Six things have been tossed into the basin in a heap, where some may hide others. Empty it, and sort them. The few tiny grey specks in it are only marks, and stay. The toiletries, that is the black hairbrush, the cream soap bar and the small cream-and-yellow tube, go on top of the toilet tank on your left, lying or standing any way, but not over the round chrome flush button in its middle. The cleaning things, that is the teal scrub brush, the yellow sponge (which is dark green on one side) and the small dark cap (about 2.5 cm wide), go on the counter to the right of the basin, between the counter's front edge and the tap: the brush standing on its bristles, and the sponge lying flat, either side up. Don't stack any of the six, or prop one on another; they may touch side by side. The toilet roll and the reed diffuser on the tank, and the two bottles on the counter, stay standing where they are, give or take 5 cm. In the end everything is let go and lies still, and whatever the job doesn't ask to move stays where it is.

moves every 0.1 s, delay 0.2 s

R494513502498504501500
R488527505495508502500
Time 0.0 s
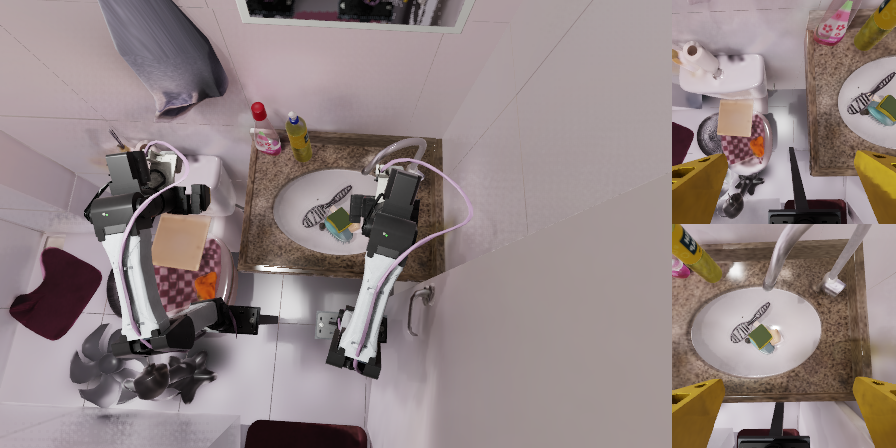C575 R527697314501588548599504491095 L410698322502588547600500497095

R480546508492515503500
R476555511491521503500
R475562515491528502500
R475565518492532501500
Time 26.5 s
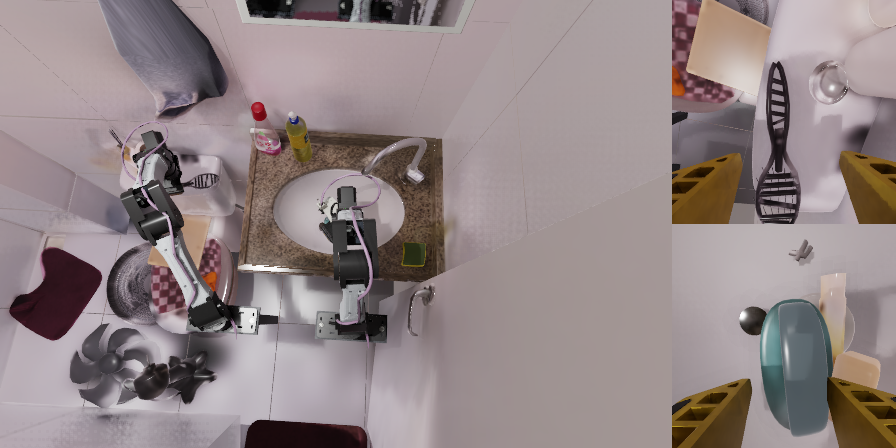C575 R502794325482598513581508558054 L360791369474596511476482596073

R501504518505502499500 L556480481494544497500
R501502516505502499500 L562485481494547497500
R501500514504502499500 L562486482495548498500
R501498513504502499500 L559485482496548498500
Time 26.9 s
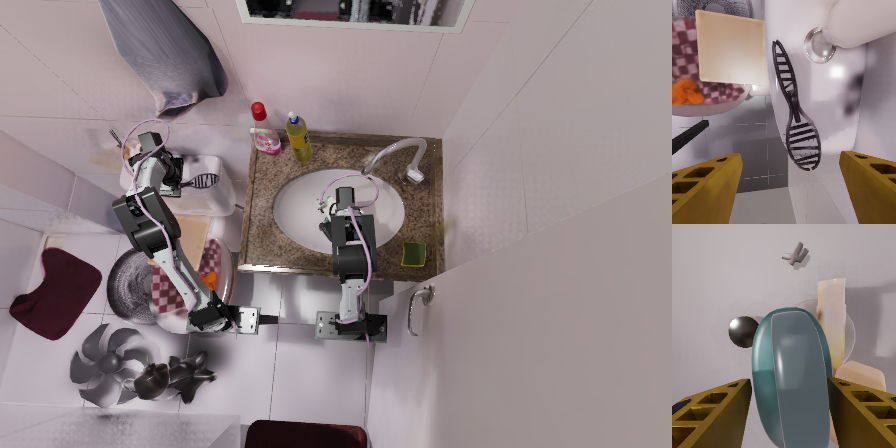C575 R501797327482597514582506557054 L370778362481597516507485599073

R502498512504501499500 L557484481497548499500
R502498512503501499500 L557483481498548499500
R502498512503501499500 L559484478498548499500
R501499510503501499460 L559485477499548499500
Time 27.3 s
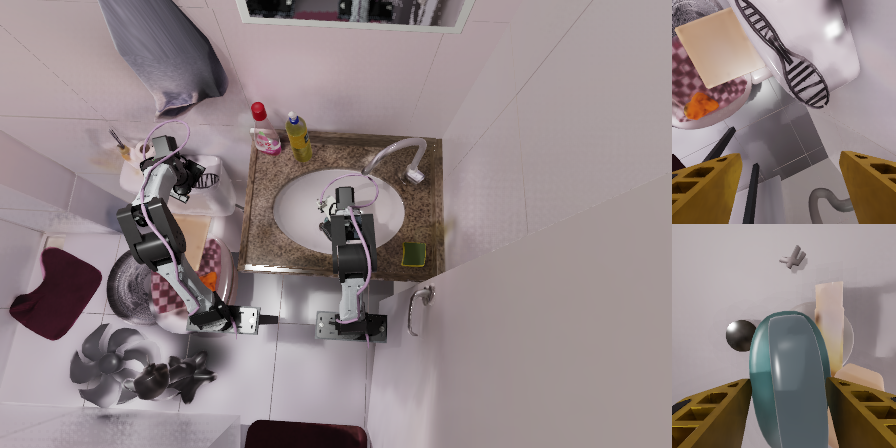C575 R501797328483597515582506557054 L387771355489597520549488586073

R501500506502501500460 L559485475499548499500
R501501502501501500465 L559485474499548500500
R501501500500500500474 L559485474500548500500
R501492500500500500474 L559486472501548500500
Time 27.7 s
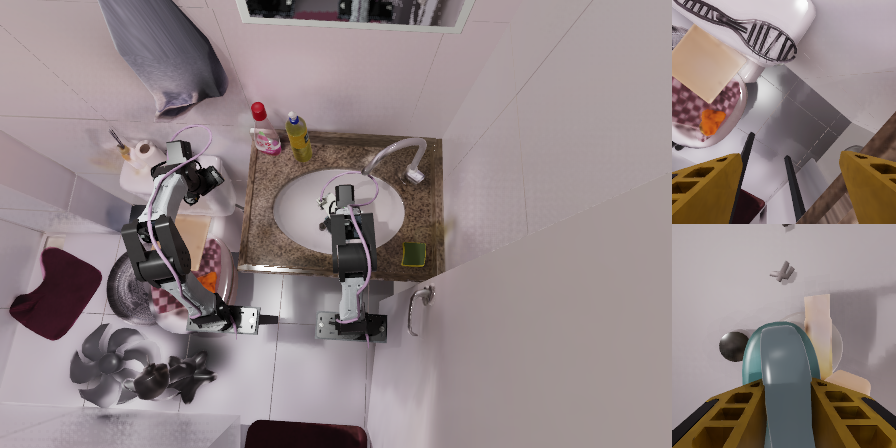C575 R501797330483597518582504557027 L402762349497597524582489556073

R501482500500500500474 L558486471502547500500
R501465499 L558486471503547500500
R501448499 L558485472504547500500
R508432495505506497490 L557485472504546501500
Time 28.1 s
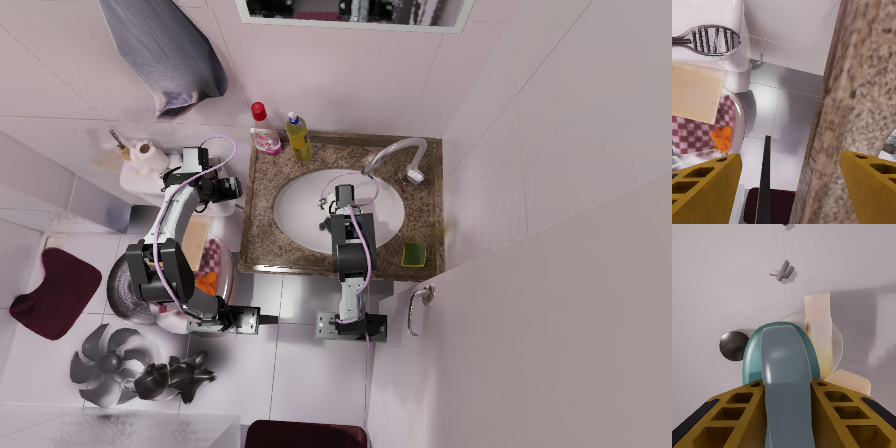C575 R502796329484597516582504556027 L420753341507596528599490508073

R514426488507512494490 L557486472505546501500
R523436479507516493490 L556487472506545502500
R529451472504518493490 L555487471507544502500
R531470473501517494490 L548489474506539502500
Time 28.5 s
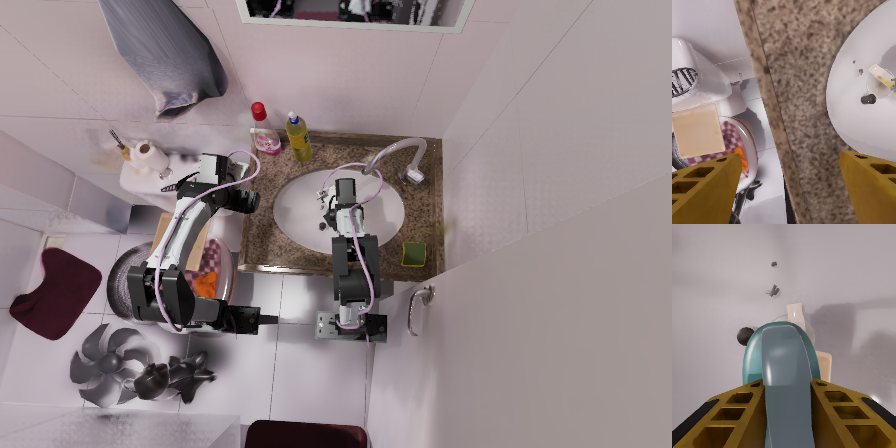C575 R504773331489595528587495550027 L436745334517593531593495464073

R530480478500515495490 L542491477506534501500
R521488485500510497490 L532497482503526501500
R512492489500505498490 L526500486502521500500
R505495492 L518504490500514500500
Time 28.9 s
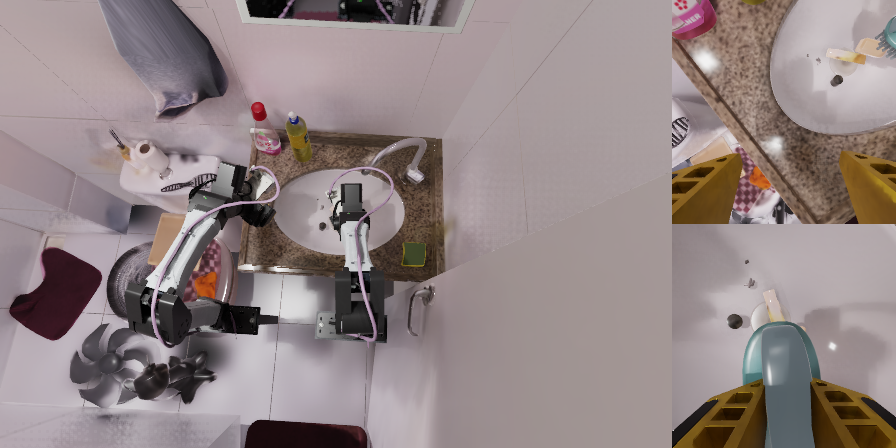C575 R511766326497595531592490538027 L448739329524591533578502437073

R503495494 L513506493499510499500
R503495495 L510506495498507498500
R503494495 L509507495497505498500
R503495496 L509507495497505498500
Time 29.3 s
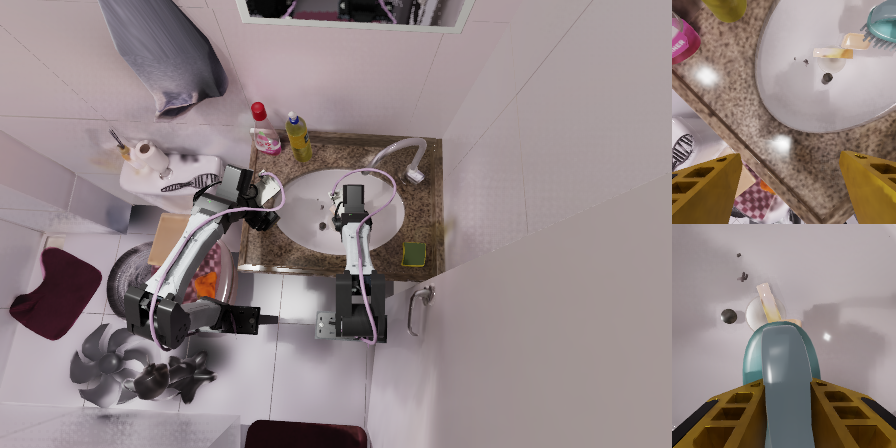C575 R512766325499595531593490536026 L451738327527591532570505428073

R502496498 L509507495497504498500
L507507496497504498500
L505507497498502499500
L503506499
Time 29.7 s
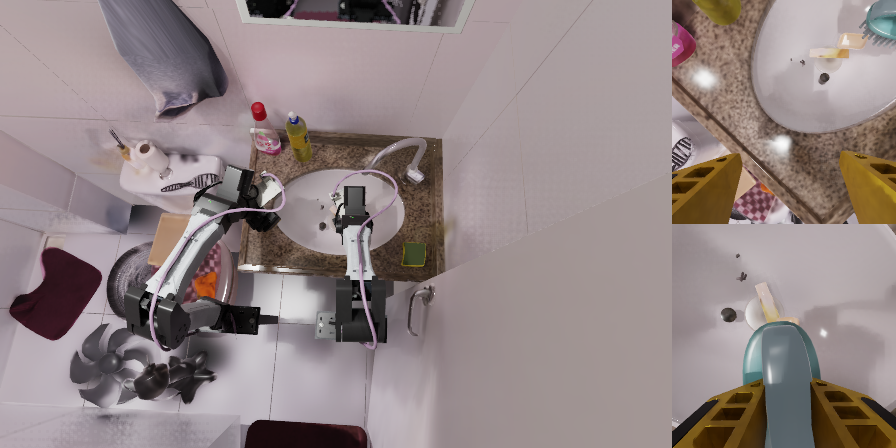C575 R513764324499595532593489535026 L452738326529591531568504426073

L502505500
L501502502
L500500503
L500499503
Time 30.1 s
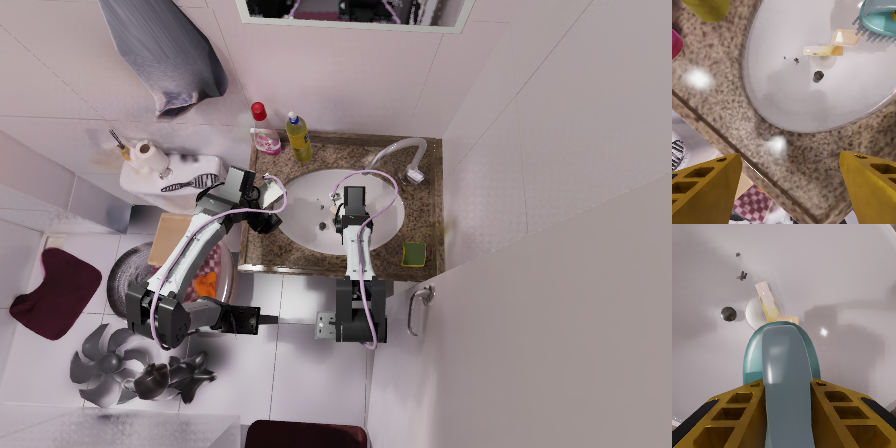C575 R513765324499595531593489535026 L453740325529591529567502426073

L500499502
hold
hold
hold
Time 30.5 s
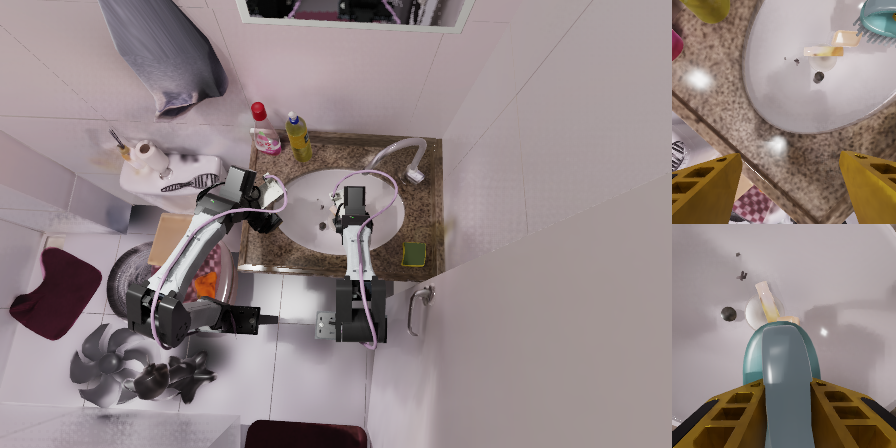C575 R513765324499595531593489535026 L453740326529591529567502426073

R513494500501503500490 L506505503500505502494
R527487500501507500490 L512511505500511505494
R547476502503511500490 L522519509501520508493
R558467506504512500490 L528520513503526510500
R567462516505513499490 L533520518505532511500
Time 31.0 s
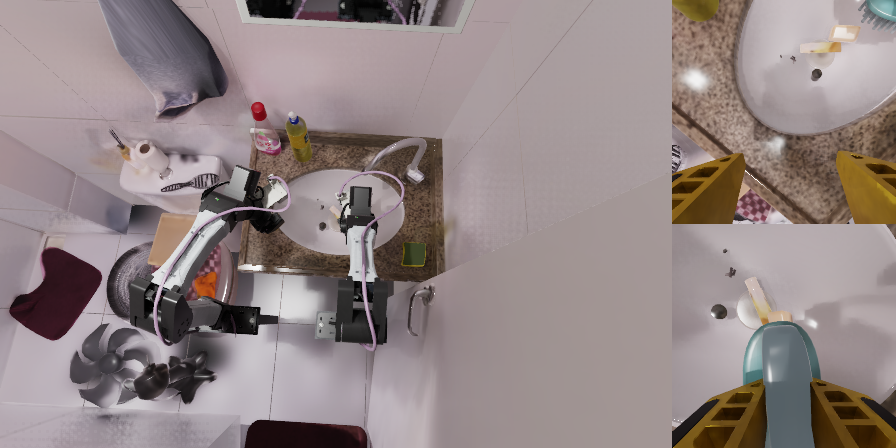C575 R521763322502595530596489526026 L457745326529593523560501420066

R569462521505512499490 L535521520506535512500
R569470526503511500490 L535523520506538512494
R568480528500511501490 L534525518505539511494
R554501527498508502490 L534526517504540510494
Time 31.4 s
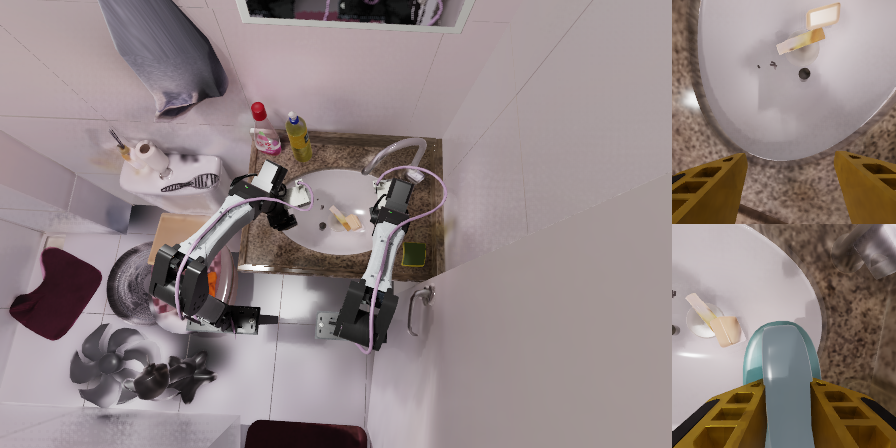C575 R543751327511593536599485506026 L467753330526595515534506406063

R540516525498506502490 L533527516503540510500
R519528517498501502490 L533527514502541509500
R508532515 L532528511500541509500
R504523514502498500490 L530529509499542508494
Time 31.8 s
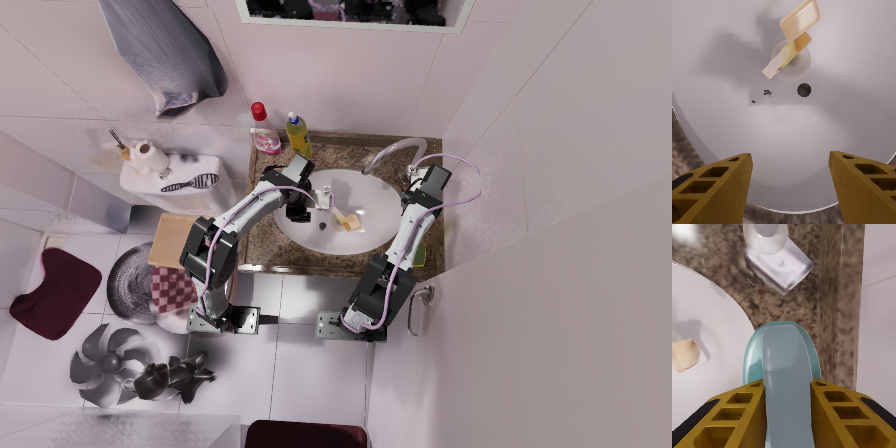C575 R562751334515593532599486493026 L481763336523597508495510401057

R503519513503498499490 L530530507497542508494
R501517511503498500490 L527531504496541507494
R501515510 L526531501495539507500
R501512508 L519530496494534506500
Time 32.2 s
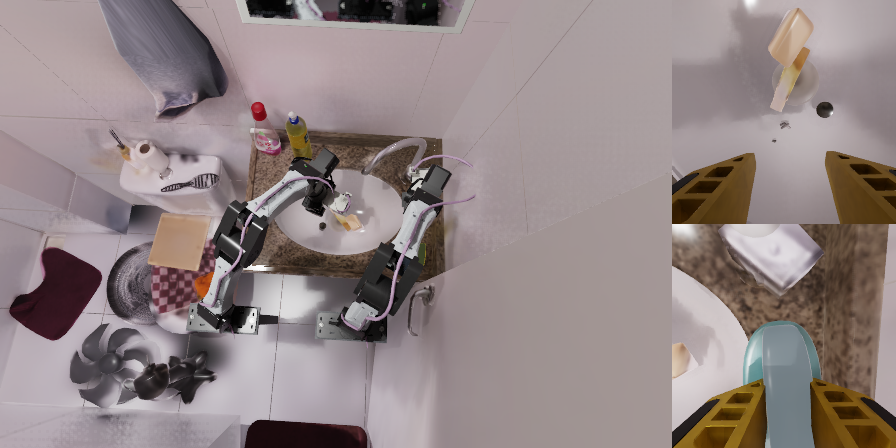C575 R564758336515594532599486493026 L496774344520598501452510413050

R500509508 L513530492493529505500
R499508507 L504526488493520505500
R498508506 L498522486493512504500
R498508505 L495512487494507503500
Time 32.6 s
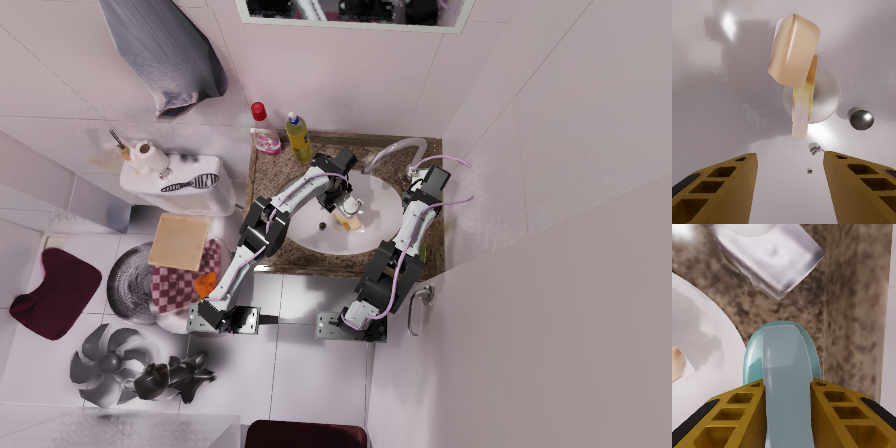C575 R564759337516593533599486493026 L504784346516599495431508429049

R498508505 L496504489495504502500
R498507504500498501516 L496502490496503502500
R498504503500498501516 L496502490495502502500
R499501502500499500514 L496502490495502502500
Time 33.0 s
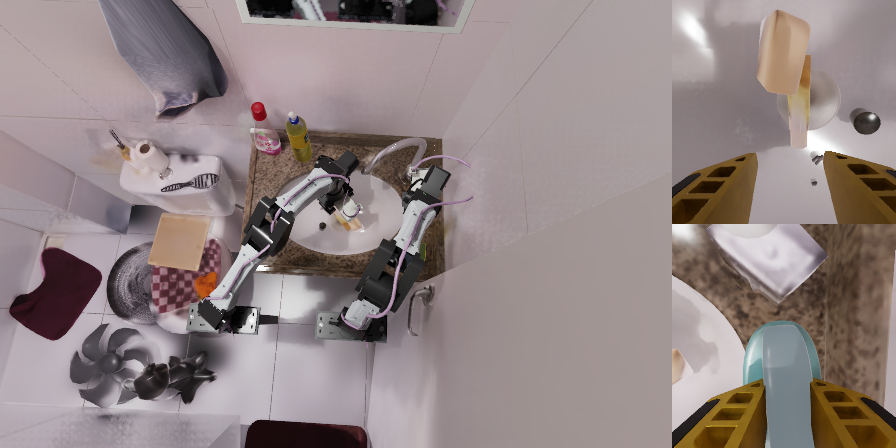C575 R564760338515593533599486493026 L504787345515599493426506433049

L496502491495501502500
L497502492496501502500
L498502494497501501500
R498496499 L499501496
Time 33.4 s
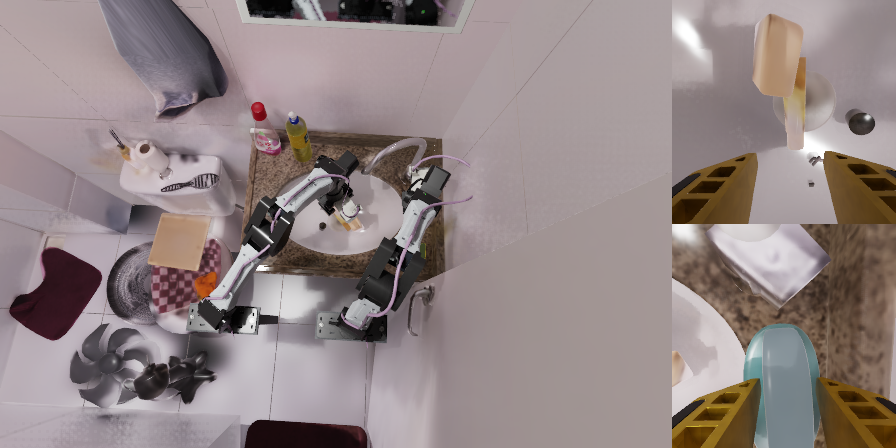C575 R564761339515593534599487493040 L504787344513599490425503434049

R498490498
R498480497
R498469497
R496452494501499500511
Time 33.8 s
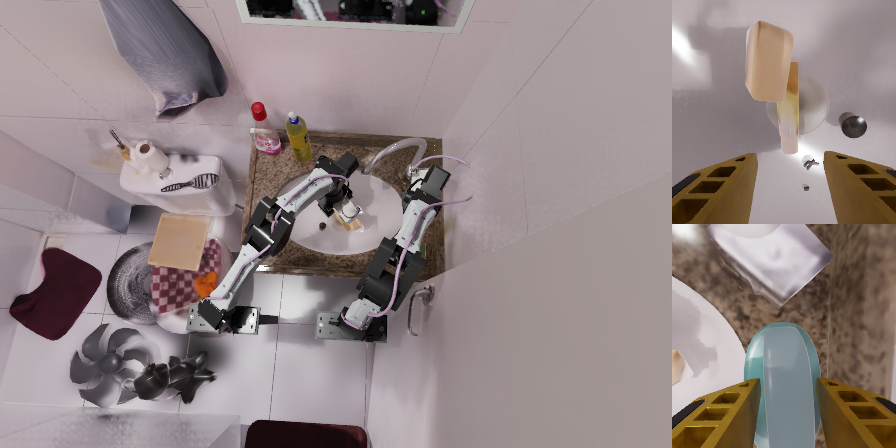C575 R564761338514593533599487494040 L503788343513598488425502434049

R495439490501499500511
R483445467500493503516
R473458445499488506511
R464477436495483511514
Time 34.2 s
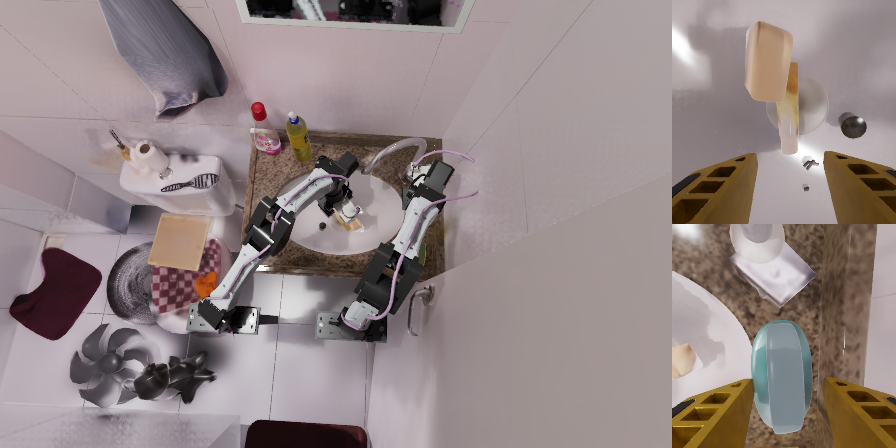C575 R563751338513593533599488495053 L503788343513598488425502434049

R463490438492481513509
R467495458493482513505
R471498468494485511500
R479497478496490508500
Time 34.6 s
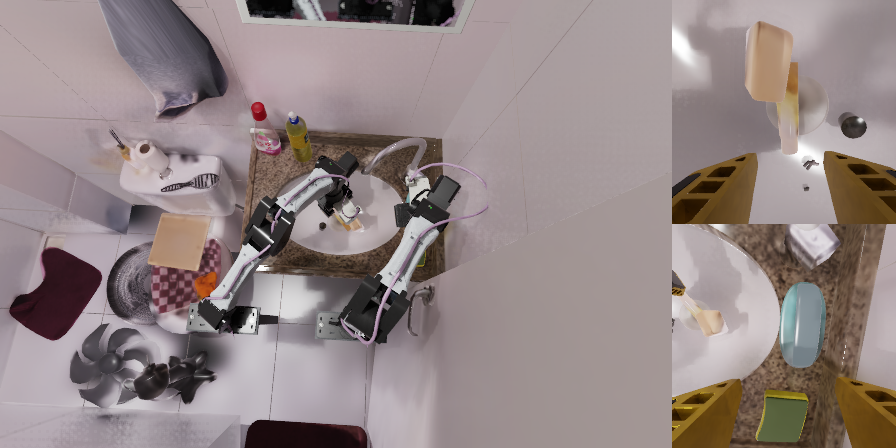C575 R556742322502594533599495509069 L503788343513598488425502434049

R486495485498494505500
R490494489499497503500
R493493491
R494493492
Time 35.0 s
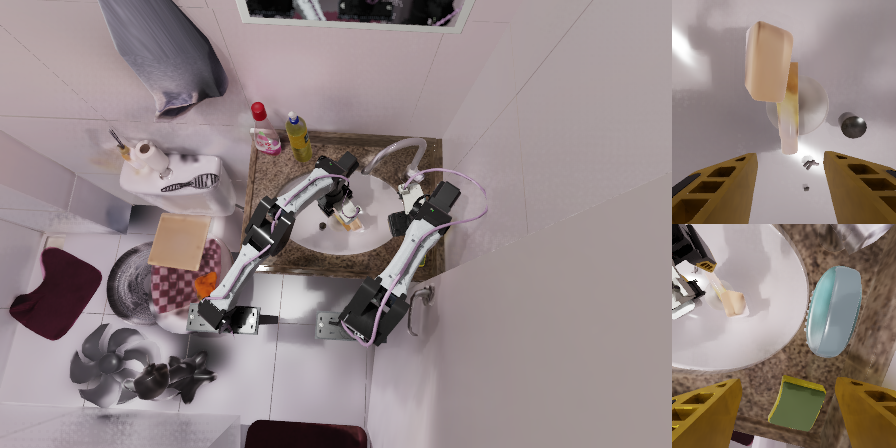C575 R551743318492596528598502520069 L503788343513598488425502434049

R495493492
R496494493
R497496495
R498500497
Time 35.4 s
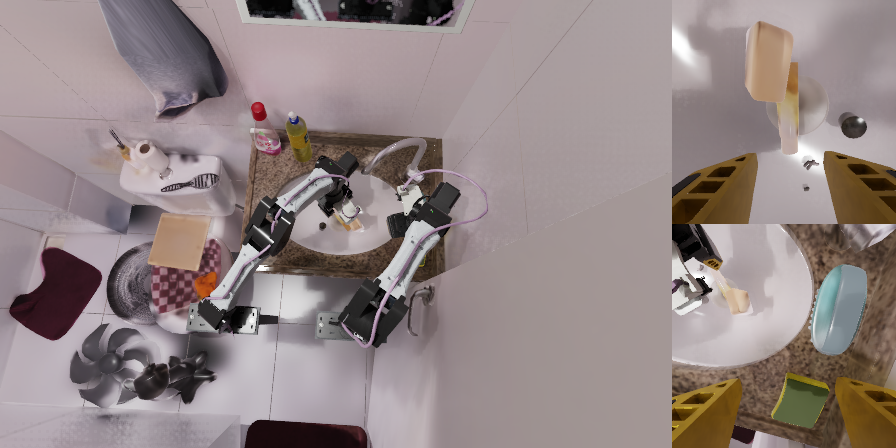C575 R550741316491595528598503521069 L503788343513598488425502434049

R499502499
R500502500
hold
hold
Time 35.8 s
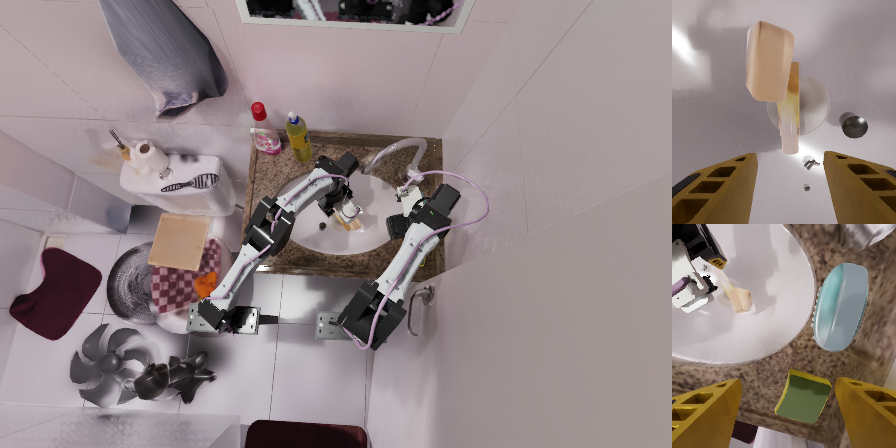C575 R550741315490595528598504521069 L503788343513598488425502434049

L501512499
L503525497
L504537495
L503544491
L502540491
L502532493
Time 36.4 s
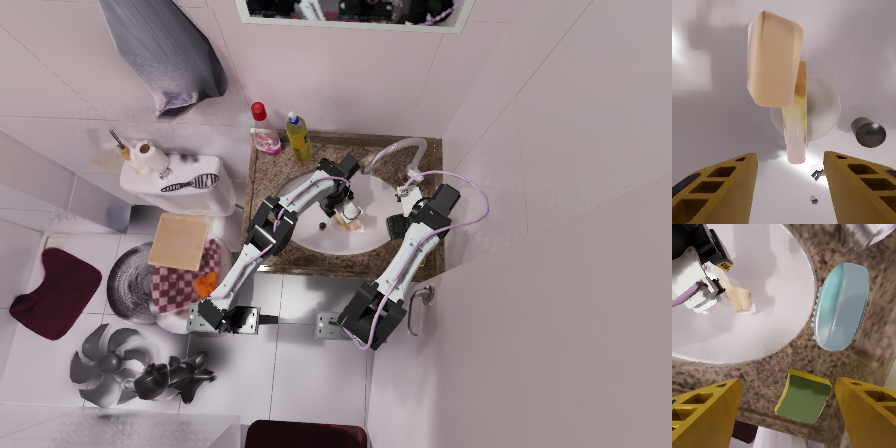C575 R550741315490595528598504521069 L505796343513598489424503435049

L502522496
L501516497
L499513496
L498513495499498502500
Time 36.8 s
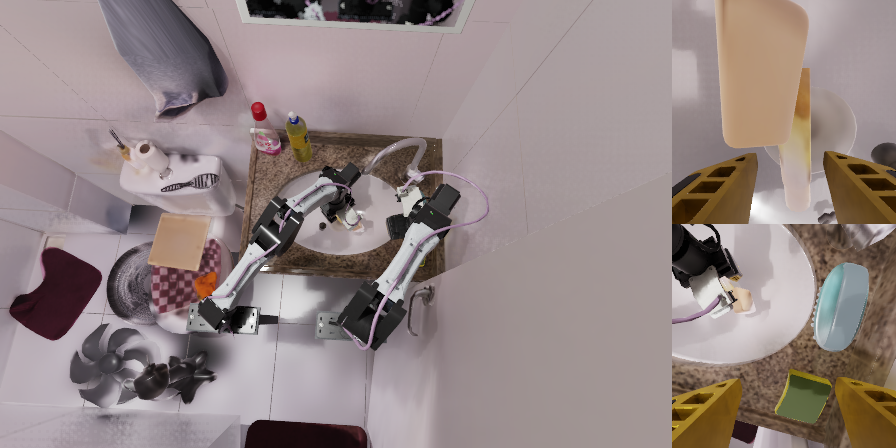C575 R550741315490595528598504521069 L506803342514598489423503436049

L497511494498498502500
L496509494498498502500
L497505495499498502500
L497503496
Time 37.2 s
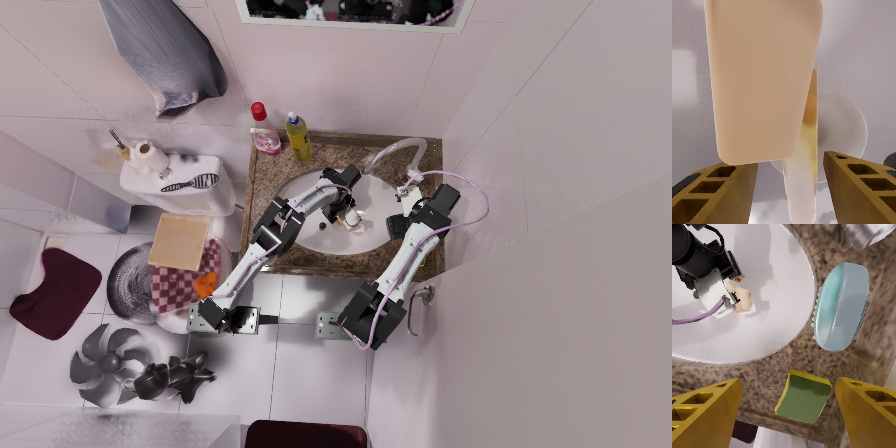C575 R550741315490595528598504521069 L506805342514598489423504436049

L497503496
L496503495
L496502496499498502460
L497501498499499501460
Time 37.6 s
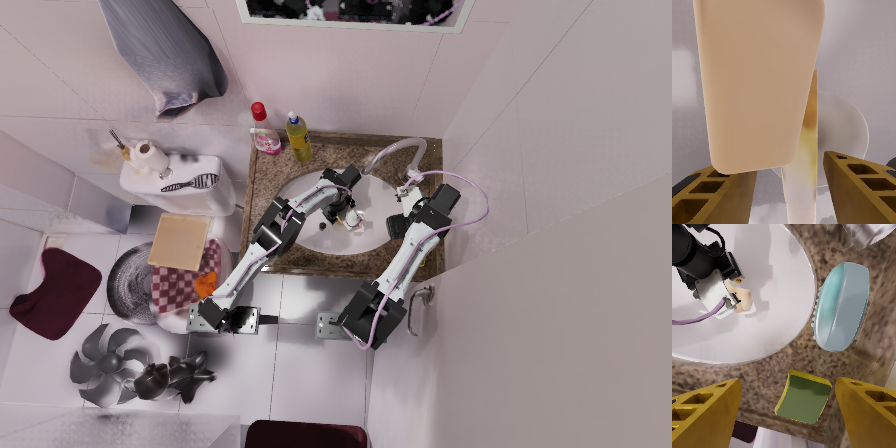C575 R550741316490596528598504521069 L506806341514598489424503435049

L498500499500499501471
L498499499500500501476
L498499499500500501476
L498499500500500501476
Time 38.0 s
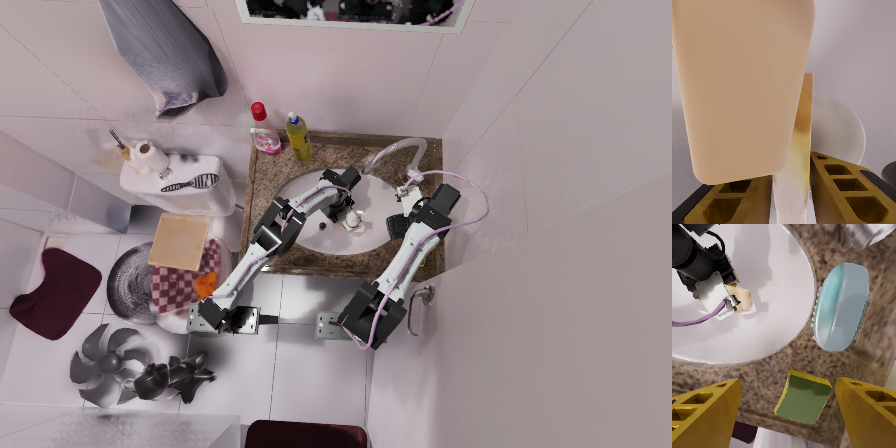C575 R550741316490595528598504521069 L506807341513598488425502434025

L493490500
L488482501
L480465504
L476450509502499499490
L465434516505490500490
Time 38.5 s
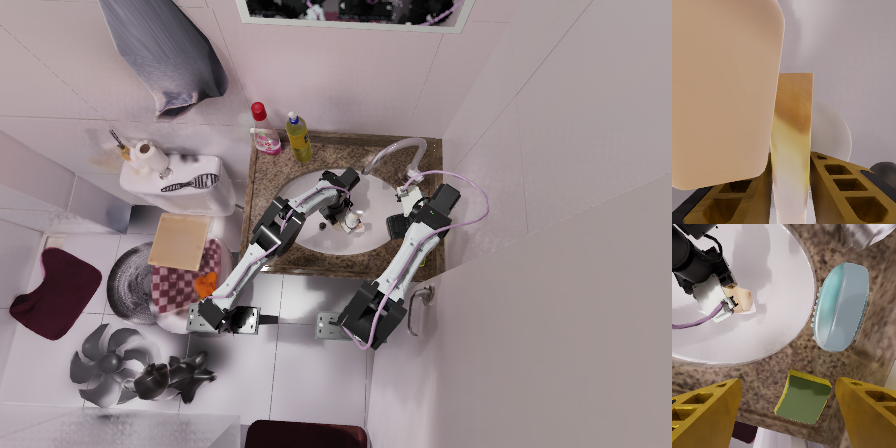C575 R550741316490595528598504521069 L503806337511598486425499434025

L457423521508481500490
L450424522510472502490
L447430521510466503490
L446440520510463503490
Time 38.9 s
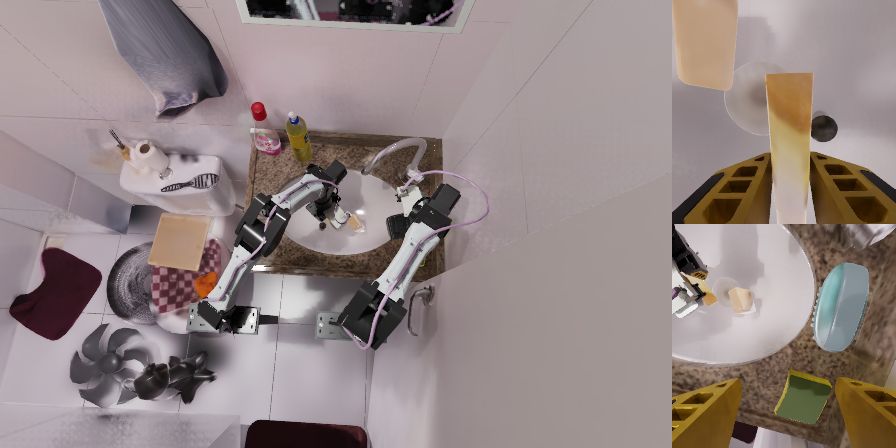C575 R550741316490595528598504521069 L492791339510599489432499426025

L444447519509462502490
L448455519509464501490
L453459520509467500490
L464467519509474500490
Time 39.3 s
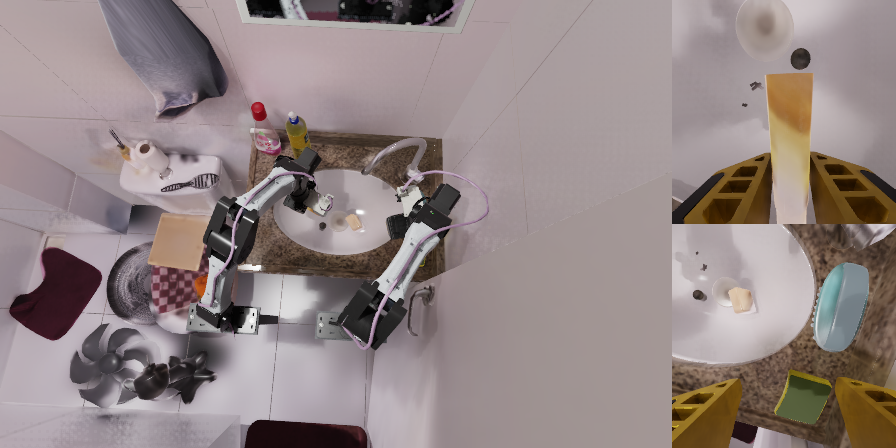C575 R550741316490595528598504521069 L474774342508600499462502407025

L471474516508479500490
L483481513506487499490
L492485511505492499490
L497486511505496498490
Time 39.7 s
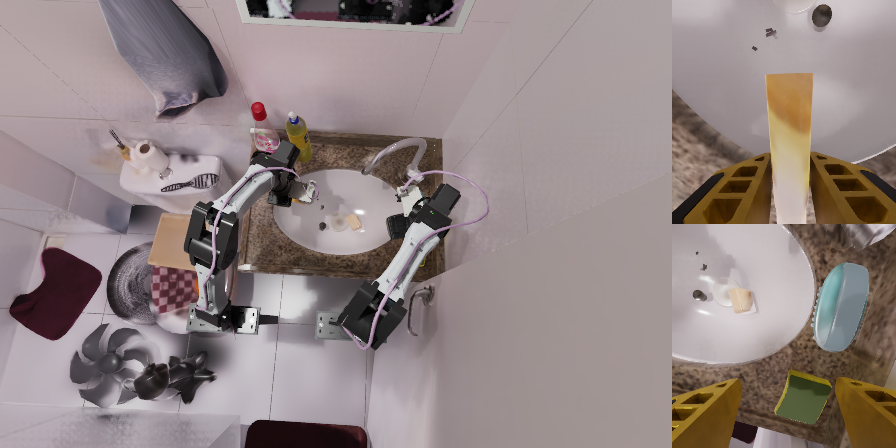C575 R550741316490595528598504521069 L461767345505600506489506401025

L499486510505498498490
L499486510505499498490
L499486510505499499490
L499487510505499499490
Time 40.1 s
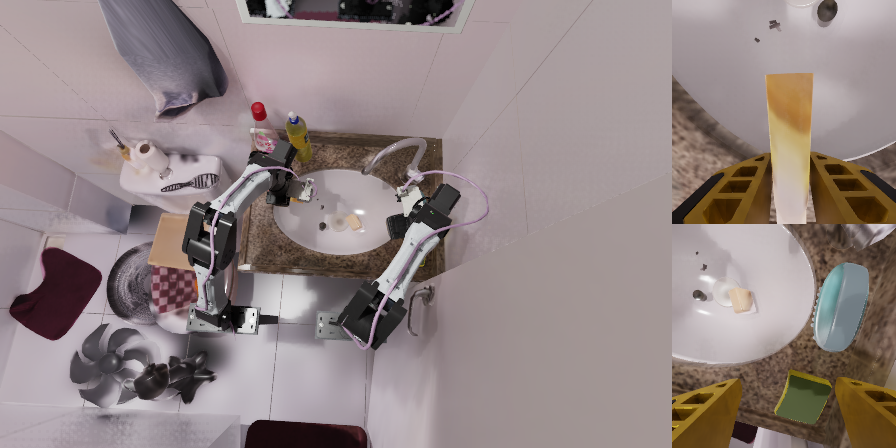C575 R550741316490595528598504521069 L461767345505600506491506401025

L500489509505499499490
L501492507504499499490
L501495506
L502498504
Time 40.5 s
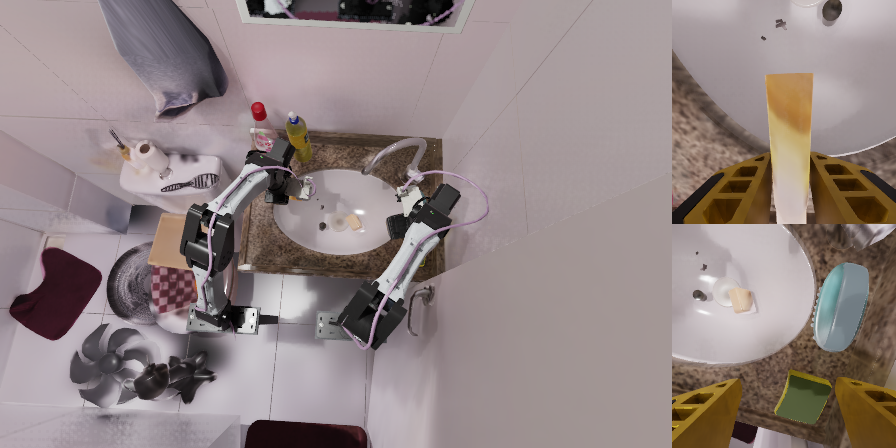C575 R550741316490595528598504521069 L460764346505599509492509401025

L501499503
hold
hold
hold
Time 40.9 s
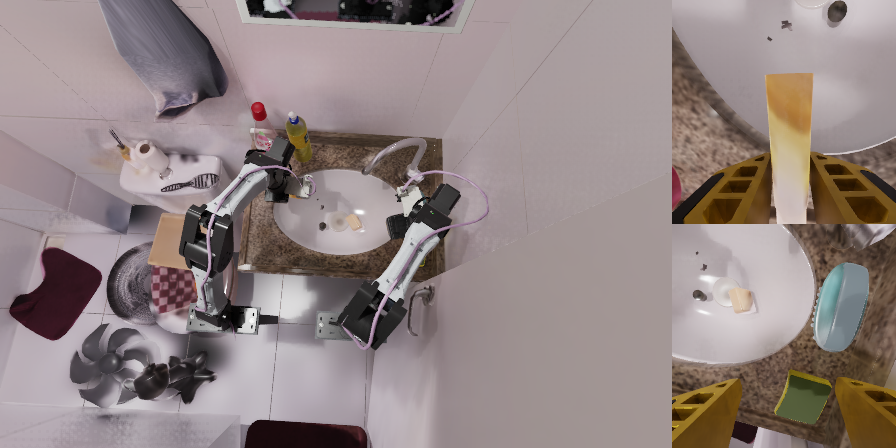C575 R550741316490595528598504521069 L460763347506599511493511401025

hold
R488507501499502500500 L487498504501494499490
R476514501498503501500 L474495508502487499490
R459525501495505502495 L454492514504477497490
R448528502494508501495 L442490516505471496490
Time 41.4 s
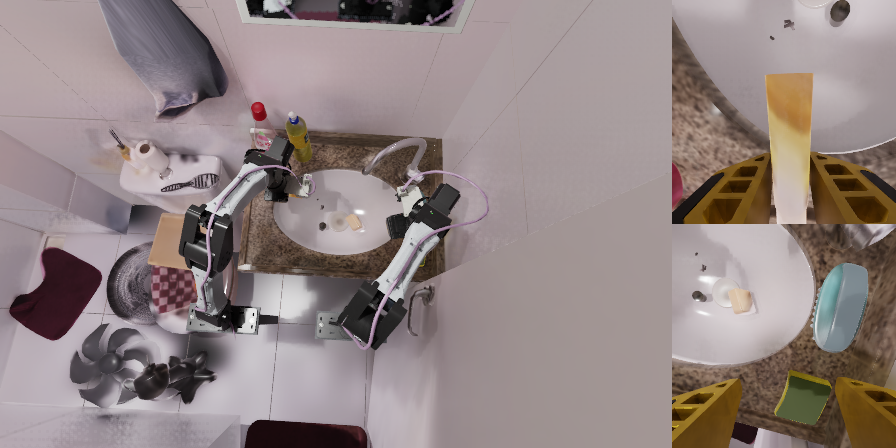C575 R548743316490596527598505520069 L458762349506599512498512401025

R442530505495511500494 L433493518506466495490
R440532508495514500500 L432496520507463494490
R441536511494516500495 L432503521507462492490
R443538515493518500500 L433507522507462491490
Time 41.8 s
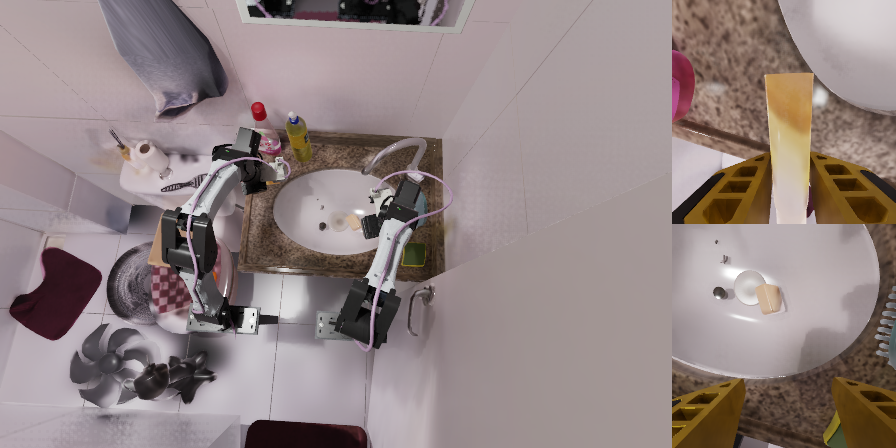C575 R530753316487597519598509519063 L438758355505598520527518406025

R445544519491519500494 L434514524508463489490
R446547520490519501500 L436520526508463488490
R451546522491519501495 L437532527508464486490
R454541528493518501500 L438543528507464485490
